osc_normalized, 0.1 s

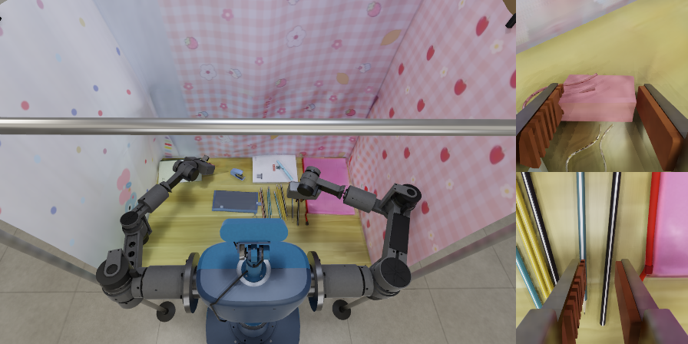R 424 -219 80, 13 2 -99, -6 -100 -3, 16. L 668 241 20, 57 -30 -76, -48 -88 -1, 41. Camera -172 3 1196, 56 -2 -83, -1 -100 2

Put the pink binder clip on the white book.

[-0.005, -0.005, -0.049, 0.000, 0.017, -0.011, 0.54, 0.000, 0.000, 0.000, 0.000, 0.000, 0.000, 0.18]
